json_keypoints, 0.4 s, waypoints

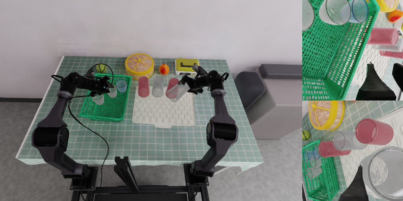R 429 -252 212, 46 42 -78, -25 -78 -57, 70. L 409 174 223, 41 -53 -74, 31 -68 66, 34. Camera -147 -25 926, 56 -4 -83, -3 -100 3
{"right": {"points": [374.3, -302.4, 305.5, 440.7, -216.3, 237.5, 418.0, -286.9, 185.9]}, "left": {"points": [359.2, 237.4, 311.7, 417.0, 155.2, 240.8, 400.2, 191.8, 205.2]}}

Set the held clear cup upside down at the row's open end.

{"right": {"points": [415.5, -327.2, 260.3, 484.8, -278.0, 168.1, 478.1, -348.9, 153.9]}, "left": {"points": [375.2, 246.7, 277.0, 436.6, 193.9, 184.5, 429.4, 244.2, 166.6]}}
